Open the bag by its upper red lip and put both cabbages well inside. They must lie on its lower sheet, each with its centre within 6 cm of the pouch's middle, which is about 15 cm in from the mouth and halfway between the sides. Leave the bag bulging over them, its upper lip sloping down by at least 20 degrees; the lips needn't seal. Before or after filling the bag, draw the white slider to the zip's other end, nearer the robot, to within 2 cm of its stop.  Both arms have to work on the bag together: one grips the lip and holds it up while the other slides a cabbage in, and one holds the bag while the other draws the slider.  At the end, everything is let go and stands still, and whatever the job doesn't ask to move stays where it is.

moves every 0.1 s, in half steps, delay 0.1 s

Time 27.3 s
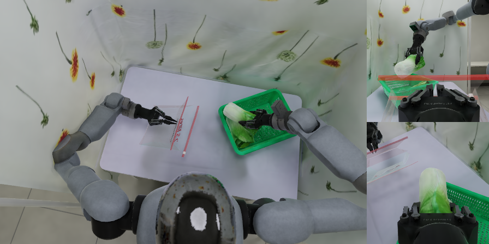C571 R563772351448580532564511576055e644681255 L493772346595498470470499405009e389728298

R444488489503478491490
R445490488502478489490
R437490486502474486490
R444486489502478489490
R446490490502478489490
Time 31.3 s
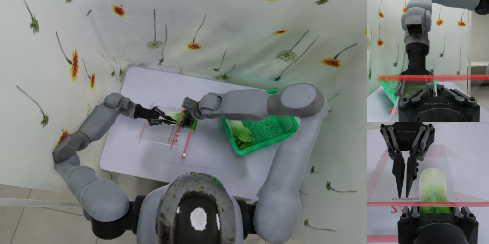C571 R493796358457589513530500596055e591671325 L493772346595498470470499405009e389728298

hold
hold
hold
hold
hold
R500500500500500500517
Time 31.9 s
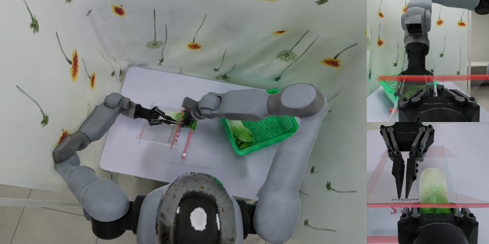C571 R493796358457589513530500595055e590671325 L493772346595498470470499405009e389728298

R500500500500500500517
R500500500500500500514
R502500500500500500505
hold
hold
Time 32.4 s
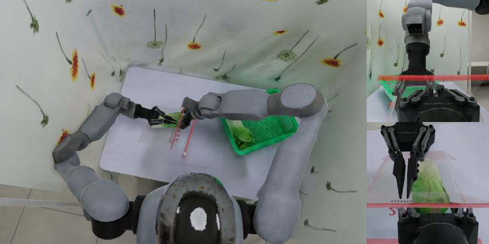C571 R493796358457589513530500596070e591670325 L493772346595498470470499405009e389728298

hold
R523472492
R546442485
R560428482
R561432476
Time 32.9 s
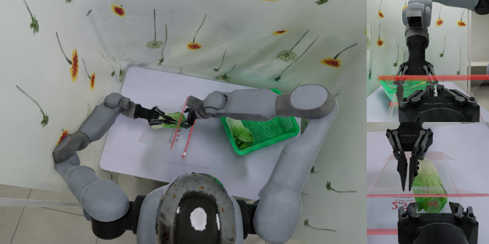C571 R500787356457589513530500595070e598664320 L493772346595498470470499405009e388728298

R558448468500504502500
R555460465499508504500e556462446
R555468461497508507500e556468444
R557468463499508506500
R558474458499510506500
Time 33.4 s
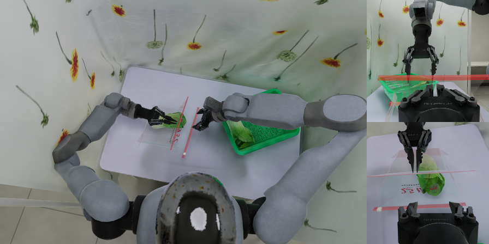C571 R515776349454587516536502593070e613656306 L493772346595498470470499405009e388728298

R556476457497510509500
R534486472499506506500
R537490476499510506500
R552490471497516509500e551506429
R552494473495516507500
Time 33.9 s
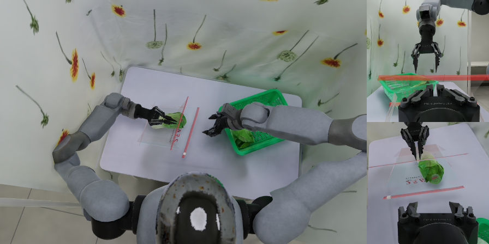C571 R527772342450585520545505589070e627656289 L493772346595498470470499405009e388728298

R553500477495522509505
R561504478496530511505
R567512477494536513506
R566514481494534513500
R541510487495520507500
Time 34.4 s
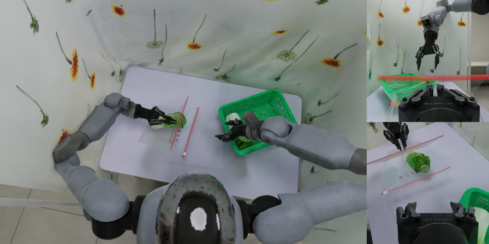C571 R543774337449581529565514574077e639665267 L493772346595498470470499405009e388728298

R541510487495520507500
R557512487496528511500
R541512487495522509500
R535506490498522511506
R553510490496528511506
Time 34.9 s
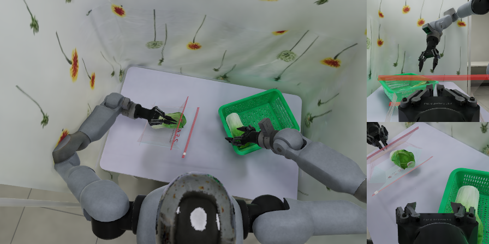C571 R556777334451579536577520561079e643680244 L493772346595498470470499405009e388728298

R531508491496522513500
R531500501500520510500
R544504495497522509500e480526436
R543512489495522509500e485504446
R527510492496512503500
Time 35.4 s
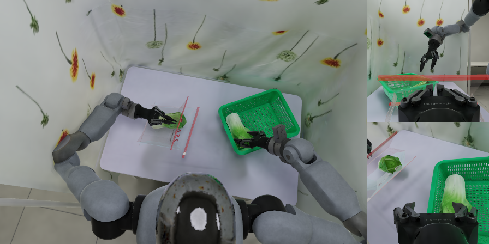C571 R566779332452576543585529543083e640700221 L493772346595498470470499405009e388728298

R521506495498510502506
R523504494499512504506e497484482
R523508494499512504500e500472488
R519510493496508503500
R515506494496506503500
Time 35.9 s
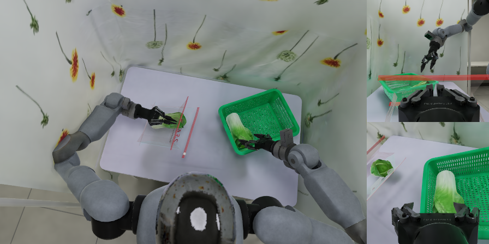C571 R571781331454576547588532535088e639697216 L493772346595498470470499405009e388728298

R514504496498506502500
R512504496498506502500e504470501
R512504496498506502500e507462507
R513508494498504500500
R507506495
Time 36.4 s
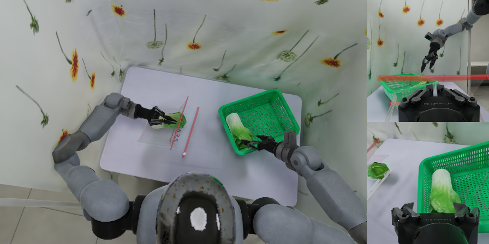C571 R574782330455575548589534530088e639694215 L493772346595498470470499405009e388728298

hold
Re503488506
Re503488506
hold
hold
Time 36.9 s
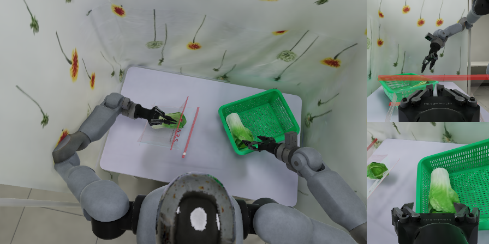C571 R575782330455575548589534530088e640692218 L493772346595498470470499405009e388728298

hold
R492518524503502506500
R485536545506502511500
R487548547504502512500
R489552544504502512500
R488558540506502511500
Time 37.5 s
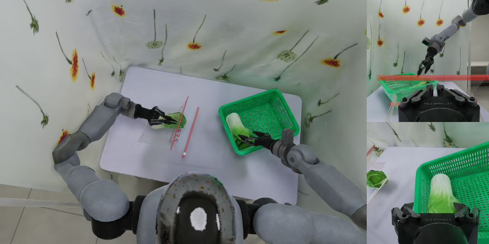C571 R571788341449567554586541530088e643687234 L493772346595498470470499405009e388728298

R491560530503502508500
R494566513
R493568509e492510586
R497572505e489522573
R497570505
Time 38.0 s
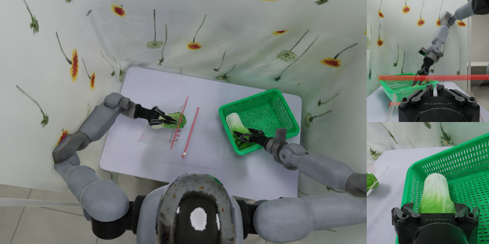C571 R569804347448565556585543529088e644684259 L493772346595498470470499405009e388728298

R496544501498498500460
R497518496498498500460
R500502502500500500460
R500502500500500500460
R498500500500500500460
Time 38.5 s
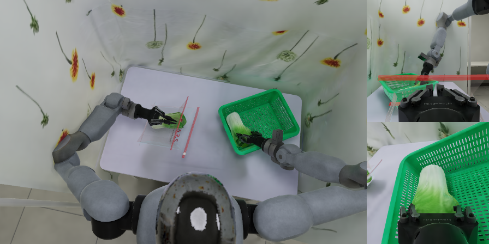C571 R569809347447565555585544530065e643686264 L493772346595498470470499405009e388728298

R498500500500500500460
R500454498
R499406496
R499376504
R495372505505500503490e505512364
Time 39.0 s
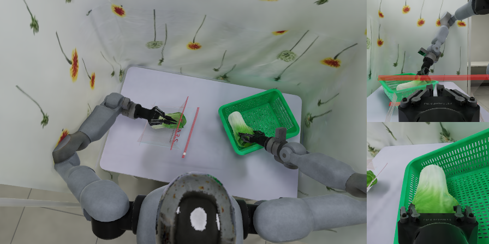C571 R570796345448567553585543529065e644684252 L493772346595498470470499405009e388728298

R495372507507490491490
R497376507507480479490
R492416513508486489490
R494462515508496499490
R498496498
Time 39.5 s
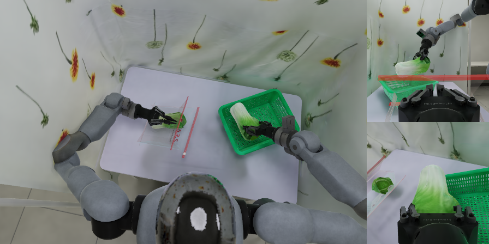C571 R569775346449570550586534538065e644687234 L493772346595498470470499405009e388728298

hold
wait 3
R476496488501486492490
R453494473502472486490
R437486472504464485490
R439488471503464483490
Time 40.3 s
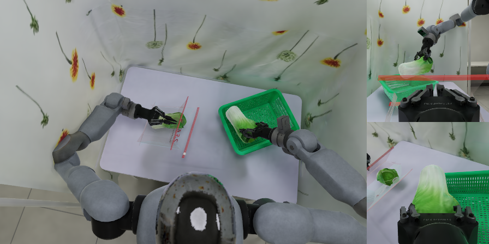C571 R562774341448574542581527552065e644686237 L493772346595498470470499405009e388728298

R439488471505466483490
R437488472505466483490
R438490469503466483490
R438488469503464483490
R440488469503464483490
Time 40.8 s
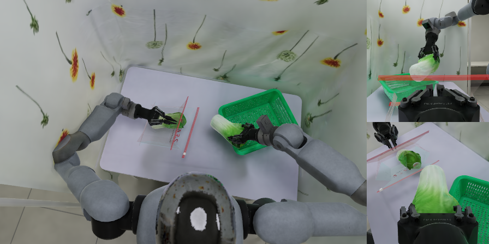C571 R548772334450581529564513575065e644682251 L493772346595498470470499405009e388728298

R438488469503464483490
R439492471503464483490
R441492471505464483490e476456593
R442498479505466483490
R444504481503466483490
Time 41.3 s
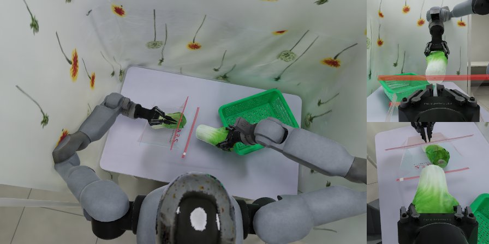C571 R533771327456588517539502592065e639674272 L493772346595498470470499405009e388728298

R440516493500478490490
R436524506501492496490e443470602
R440526507e443476590
R447532509
R444538519
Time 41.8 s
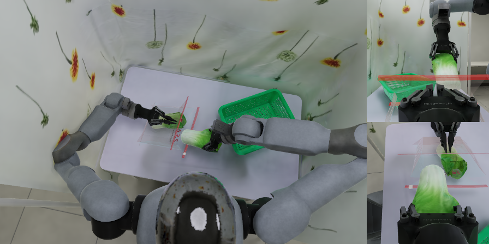C571 R518776327458590513530500595065e626667296 L493772346595498470470499405009e388728298

R444538519
R445538521e429494574
R443542523e421490573
R461538522
R461540520
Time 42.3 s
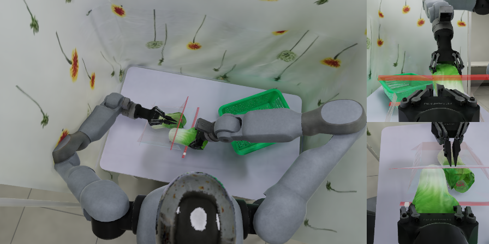C571 R504785332458590513530500596065e611668313 L493772346595498470470499405009e388728298

R455542521e431508550
R458536519e432496543
R471528519
R470520517
R467518511
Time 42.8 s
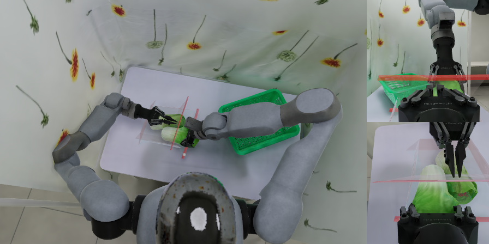C571 R495793336459590513530500595065e598669321 L493772346595498470470499405009e388728298

R479510507e462490516
R483508507e464484514
R487508510
R485508510
R487506508
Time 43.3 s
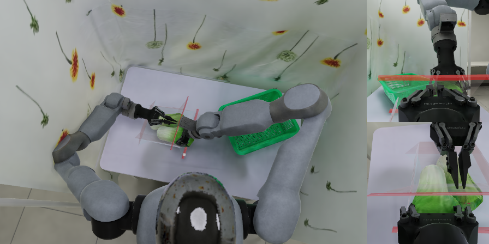C571 R491795337458590513530500596065e591669325 L493772346595498470470499405009e388728298

R485506504
R485506504
R486506504
R486504504
R490504502500500500517
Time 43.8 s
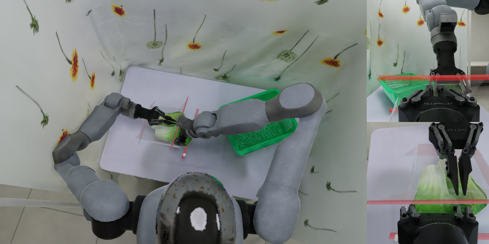C571 R488796338458590513530500595065e589670326 L493772345595498469469499405009e388728298

R494502499500500500517
R496502499500500500515
R495502495498500500505
R497502494
R497502494
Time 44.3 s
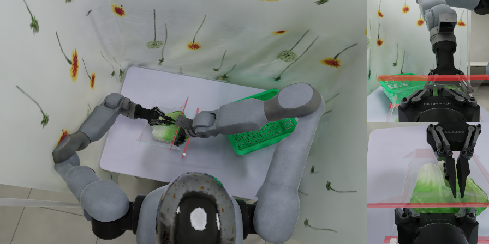C571 R488796339459590514530499595080e588670326 L492773345595498469469499405009e388728298

R497500496
R497500496
hold
hold
hold
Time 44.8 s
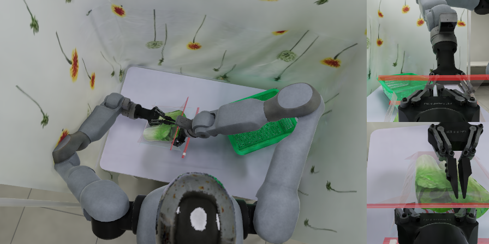C571 R487796339459590513530500595080e588670326 L492773345595498469469499405009e388728298

hold
hold
R517476495
R537454488
R533456493
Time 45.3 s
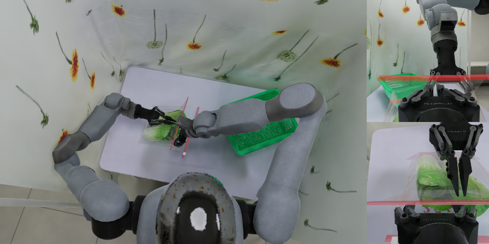C571 R490792337458590512530501595080e591667324 L493772346595498470470499405009e388728298

R538456494
R547450490e535440464
R538460496e522444470
R545468491504502501500
R560470484
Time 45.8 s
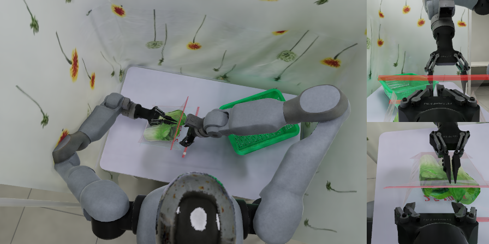C571 R499782334458590513530500595080e601657316 L493772346595498470470499405009e388728298

R558472483500504502500
R558476485503504504500
R566480479503504506500
R566484479503506506500
R564484480503506504500e559488428 L506510497504500510492e491478508
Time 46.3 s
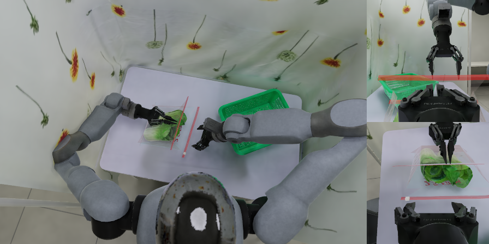C571 R514777329455588516532500595080e616653301 L493772346595498470470499405009e388727298

R565482477501506504500e562490417 L514516496507500521492e481466507
R564482480503506506500 L515516492507502521492
R564482480503506506500 L517512489505502519492
R565480477501506506500 L518516489506500523492
R562480482503506506500 L515514490507500521492
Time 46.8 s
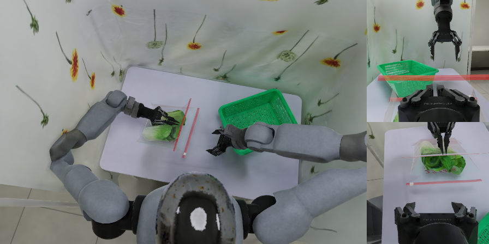C571 R530772323451586518535500594080e631654278 L496777345594519471470499404009e385721299

R562482482503508506500 L516514487507502521492
R564482480503508506500 L518516489506502523492
R558480485503506506500 L519512491505502521492
R530486495503504504500 L518516489508500525492
R509494505 L520524489509500531492
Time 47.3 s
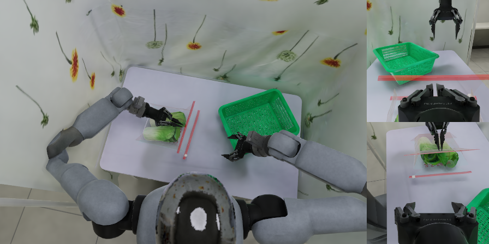C571 R544769318449583521539500592080e641659253 L500782344587541473471499404009e383716300

Re494486503 L522522486509502533492
Re495484507 L522522486511502533492
L520524487511502531492
L518524485509502531492
L516526487509502533492
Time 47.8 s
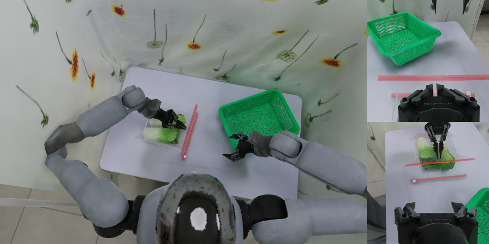C571 R544769318449583521539500592080e641658252 L503790343570569478471499404009e385712305

L517526489511502533492
L515526490511502533492e534504533
L515528490509502533492e541504538
L515524490509502531492
Re495488505 L509524491509502529492
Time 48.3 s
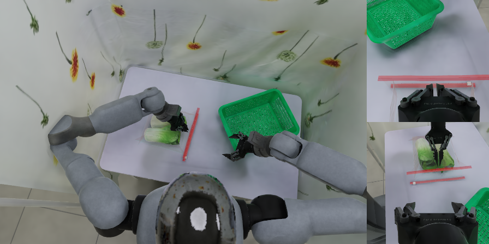C571 R544769318449583522539500592080e640658252 L506797342545588486471499404009e394708315

Re495488505 L505516491505502519492
L503512493505502521492
L498516498509500531492
L490516504512502535492
L475520508514504534492
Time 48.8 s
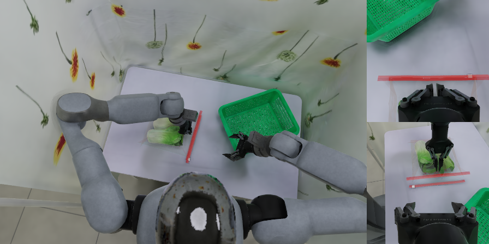C571 R544768318449583522539500592080e640657252 L509800340524597491471499404009e413688329

L479518507510502525492
L485514506508500525492e614414516
L489514508509498529492e641410510
L491510509510502523492
L491508509506502509492
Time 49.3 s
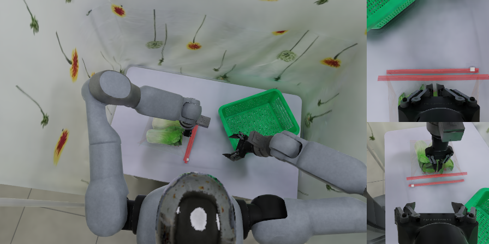C571 R544768318449583522539500592080e640657252 L507803340502600498470499405009e440664336

L491506506e516490497
L495502505e510492498
L494502503
L496502503
L496502503
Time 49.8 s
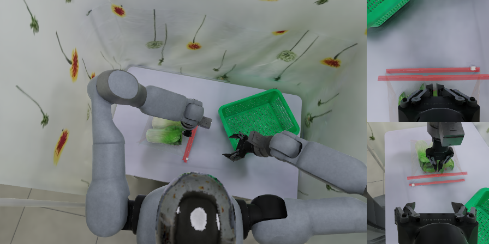C571 R544768318449583522539500592080e640657252 L506804341501600499470500404009e444662336

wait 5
L500500500500500502520
L500500500500500500520
L500500498500500500516
L500500498500500500505
hold
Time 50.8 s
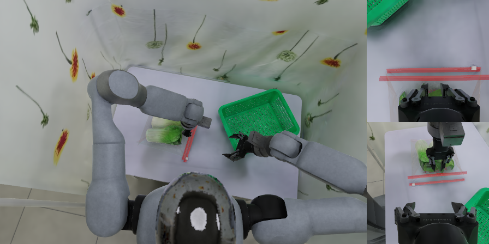C571 R544768318449583522539500592080e640657252 L506804342500600500470500404027e442660335

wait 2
L498468500496500488500
L494434503492500475500
L471424521492498473500
L455434523492500475500e407448460
L444452529493500481500e423460462
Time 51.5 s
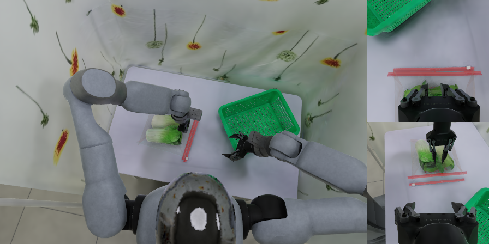C571 R544768318449583522539500592080e640657252 L502790344519598493470499405027e427654330

L442464532496500485500
L454474528496498488500
L452472532496498488500
L454470532498500486500
L453476534498498488500
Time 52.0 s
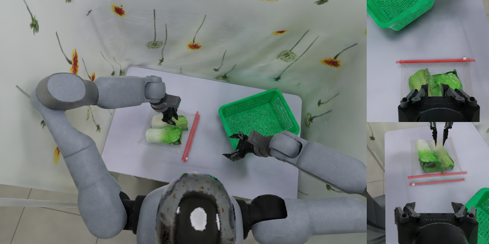C571 R544768318449583522539500592080e640657252 L489782351532594489470499405027e411650322

L475486518499498494500
L479486518499498496500
L478484516497500494500e470512487
L473486521499500494500e470514487
L484488517
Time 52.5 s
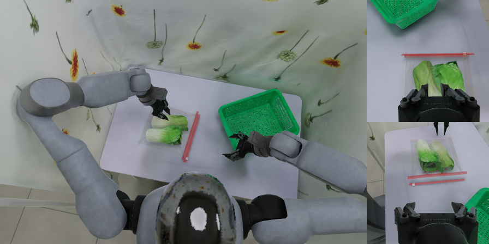C571 R544768318449583522539500592080e640657252 L482778355537592488470499405027e403650318

L487492510499500496500
L487492510
L487494510
L489492510500500498500
L487492508499500496500
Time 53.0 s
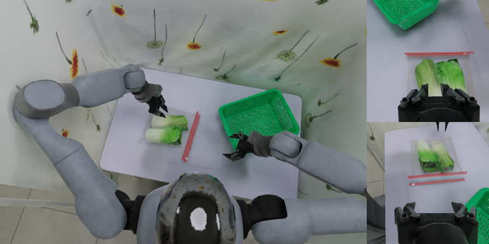C571 R544768318449583522539500592080e640657252 L480777357539591487470499405027e400651317

L487494508
L493496505
L497498505
hold
hold
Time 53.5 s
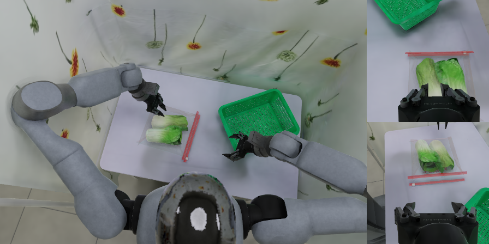C571 R544768318449583522539500592080e640657252 L479776358540591487470499405027e399651316

hold
hold
hold
hold
hold
